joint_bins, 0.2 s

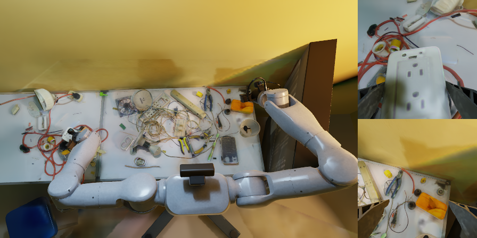R joints -102 30 92 -114 123 34 -9, 459 -300 325, 55 15 -82, 25 -97 -1, 82. L joints 29 0 10 -91 -124 -4 51, 316 661 112, 24 67 -70, 86 -49 -17, 81. Camera 7 51 1341, 31 0 -95, -3 -100 -2

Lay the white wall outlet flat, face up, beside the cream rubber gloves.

128 128 128 128 128 128 128 253 95 158 181 89 151 118 124 125
